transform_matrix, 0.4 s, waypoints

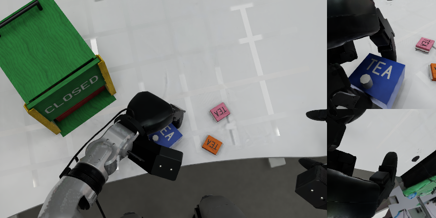R 202 -234 181, 46 49 -74, 88 -32 34, 69, tips -12 46 131, -11 127 129, -47 46 61. L 285 11 37, -24 -11 -96, -51 86 2, 58, tips -2 -50 130, -2 -118 136, -43 -44 60. Camera 124 45 951, 23 -5 -97, -20 -98 0
right matrix: 0.066 0.884 0.463 0.202 0.811 -0.318 0.491 -0.234 0.581 0.343 -0.738 0.181; gripper: 0.069; thumb: -0.012 0.046 0.131; index: -0.011 0.127 0.129; middle: -0.047 0.046 0.061
left matrix: -0.830 -0.505 -0.237 0.285 -0.493 0.863 -0.112 0.011 0.261 0.024 -0.965 0.037; gripper: 0.058; thumb: -0.002 -0.050 0.130; index: -0.002 -0.118 0.136; middle: -0.043 -0.044 0.060

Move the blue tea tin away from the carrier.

right matrix: 0.066 0.884 0.463 0.202 0.809 -0.319 0.493 -0.234 0.583 0.343 -0.736 0.181; gripper: 0.075; index: -0.011 0.126 0.129; middle: -0.047 0.046 0.060
left matrix: -0.833 -0.502 -0.232 0.288 -0.487 0.865 -0.123 0.009 0.262 0.010 -0.965 0.022; gripper: 0.076; thumb: -0.002 -0.047 0.130; index: -0.003 -0.120 0.137
